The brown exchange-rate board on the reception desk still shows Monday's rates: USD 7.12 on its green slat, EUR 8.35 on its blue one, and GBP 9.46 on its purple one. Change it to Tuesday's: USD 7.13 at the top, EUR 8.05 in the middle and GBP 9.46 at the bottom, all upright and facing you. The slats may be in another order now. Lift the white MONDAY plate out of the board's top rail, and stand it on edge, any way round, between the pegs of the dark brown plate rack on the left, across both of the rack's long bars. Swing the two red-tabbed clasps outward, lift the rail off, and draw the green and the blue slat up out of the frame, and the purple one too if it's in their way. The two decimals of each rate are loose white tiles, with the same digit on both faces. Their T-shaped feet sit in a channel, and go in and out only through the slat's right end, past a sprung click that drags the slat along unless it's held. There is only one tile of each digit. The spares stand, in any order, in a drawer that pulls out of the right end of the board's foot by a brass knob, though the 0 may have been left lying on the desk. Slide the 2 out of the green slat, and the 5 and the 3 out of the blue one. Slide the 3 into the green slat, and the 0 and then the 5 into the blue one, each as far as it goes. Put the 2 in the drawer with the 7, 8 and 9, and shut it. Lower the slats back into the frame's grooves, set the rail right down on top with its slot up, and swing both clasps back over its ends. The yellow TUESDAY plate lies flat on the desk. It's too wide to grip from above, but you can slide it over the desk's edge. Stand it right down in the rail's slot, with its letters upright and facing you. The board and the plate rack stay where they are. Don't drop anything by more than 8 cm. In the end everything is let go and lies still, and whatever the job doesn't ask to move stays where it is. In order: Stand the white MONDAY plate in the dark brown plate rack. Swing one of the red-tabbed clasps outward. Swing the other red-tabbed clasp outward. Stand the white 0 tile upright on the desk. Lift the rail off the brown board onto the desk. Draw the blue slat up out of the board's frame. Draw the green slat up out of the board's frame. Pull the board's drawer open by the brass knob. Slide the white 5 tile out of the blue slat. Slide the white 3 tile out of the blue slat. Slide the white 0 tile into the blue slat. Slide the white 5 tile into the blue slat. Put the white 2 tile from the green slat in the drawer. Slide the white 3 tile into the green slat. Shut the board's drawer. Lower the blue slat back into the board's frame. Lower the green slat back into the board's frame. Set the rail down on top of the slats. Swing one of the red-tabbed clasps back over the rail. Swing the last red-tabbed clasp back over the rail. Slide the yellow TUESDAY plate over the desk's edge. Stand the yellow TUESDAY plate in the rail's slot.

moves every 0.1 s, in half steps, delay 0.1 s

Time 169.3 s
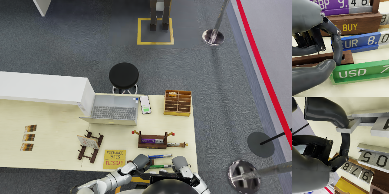C561 R550834304492599508506492600006e602780230 L511831303545589490461510409000e431771260

R524490502 L498502498
R522476502 L498504498
R520460502 L498504498
R518450500
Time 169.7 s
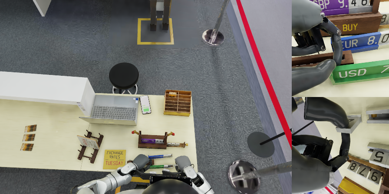C561 R555831305492599508506493600006e606779229 L511831303545589490461510408000e431771260

R510468501
R504490502
hold
hold
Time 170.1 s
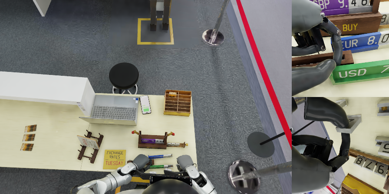C561 R557826305492599508506493600006e608778229 L511831303545589490461510408000e431771260

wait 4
R511494527
R519490556500504500497
R522486562
R518486561502504502497
R520486564
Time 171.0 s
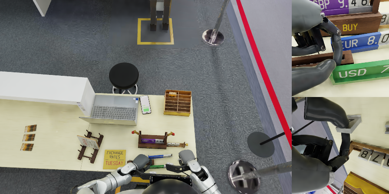C561 R560824313492599508508493599006e608778234 L511831303545589490461510408000e431771260

R518486561502504500497
R518486561
R515488559500504502497
R515486555
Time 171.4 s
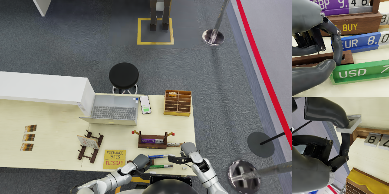C561 R564822324492599508510493599006e607777243 L511831303545589490461510408000e431771260

R507490535
R505496530
R503502528500502500497
R500502526
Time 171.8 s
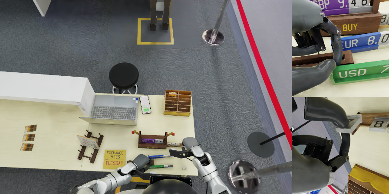C561 R567821334492599509513493599006e606776250 L511831303545589490461510408000e431771260

R498502520
R497502516
R497502514
R497502512
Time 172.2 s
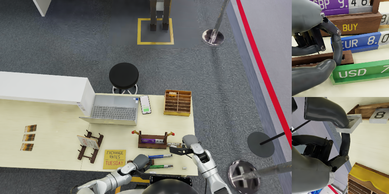C561 R568822337492599509514492599006e605775253 L511831303545589490461510408000e431771260

R497500512
R497500510
R497500510
R497502506
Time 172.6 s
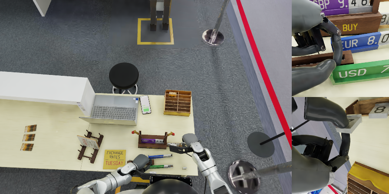C561 R568822340492599509514492599006e604775255 L511831303545589490461510408000e431771260

R498500504
hold
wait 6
R498508500
R498518498500502500497
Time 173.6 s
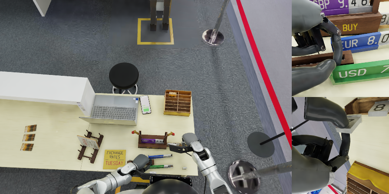C561 R568822340492599509513492599006e604775256 L511831303545589490461510408000e431771260

R498524498
R498526496 L498502498
R500526498 L498502498
R500526498 L498504498
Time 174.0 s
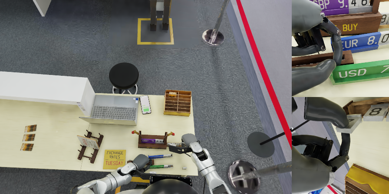C561 R567827340492599509514492599006e603775256 L511831303545589490461510408000e431771260

R500516500 L498504498
R500512500 L498502498
R500512500 L498502498
R500514498 L498504498
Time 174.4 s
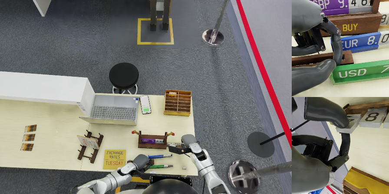C561 R568830340492599509514492599006e602775257 L511831303545589490461510408000e431771260

R498510500 L498504498
R500508500500500500514
R500510500
R500512500500500500496 L498502498
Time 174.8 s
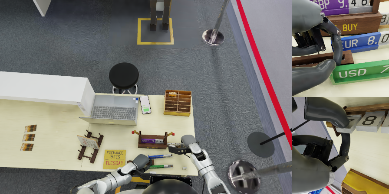C561 R567833340492599509514492599009e601775257 L511831303545589490461510408000e431771260

R498508500500500500492 L498502498
R500502500500500500507 L498504498
R500502498500500500510 L498504498
L498502498
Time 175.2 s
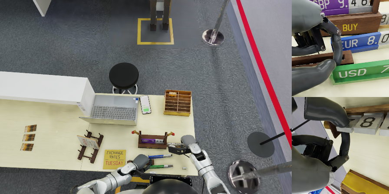C561 R567834340492599509514492599008e601775257 L511831303545589490461510408000e431771260

L498502498
L498504498
L498504498
R500502500500500500513 L498502498
R500500500500500500513 L498502498
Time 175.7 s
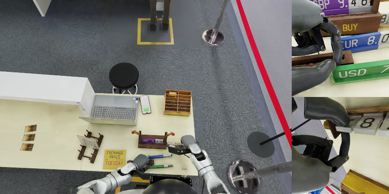C561 R567834340492599509514492599009e601775257 L511831303545589490461510408000e431771260

R500500500500500500507 L498504498
L498504498
L498502498
L498502500
L498504498
L498504498
L498502498
L498502498
L498504498
L498504498
L498502498
L498502498
R500476500 L498504498
R500454500 L498504498
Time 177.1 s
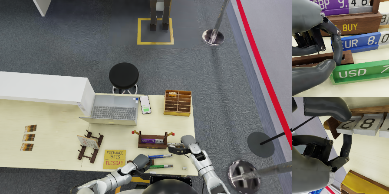C561 R567833340492599509514492599020e601775257 L511831303545589490461510408000e431771260

R502456480500500502500 L498502498
R502468458500498504500 L498502498
R504490437499494506500 L498504498
R508504429497494508500 L498504498
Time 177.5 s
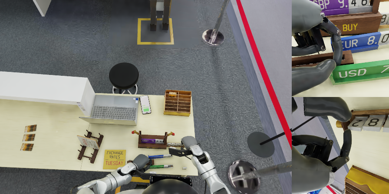C561 R567825335490599509512492599020e605776251 L511831303545589490461510408000e431771260

R509510425495494511500
R506506455499496506500
R508508455499494506500
R507506441497490512500
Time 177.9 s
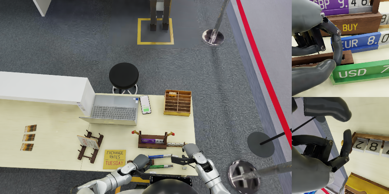C561 R567826323483598507508495599020e611776241 L511831303545589490461510408000e431771260

R512512431495492514500
R510508455497496508500
R509508463497494506500
R505504465499494508500
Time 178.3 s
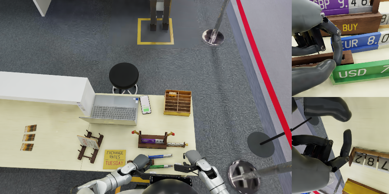C561 R568828312474597504503497600020e615775233 L511831303545589490461510408000e431771260

R509506467499496506500
R505504471499496506500
R506502479498496504500
R505502484
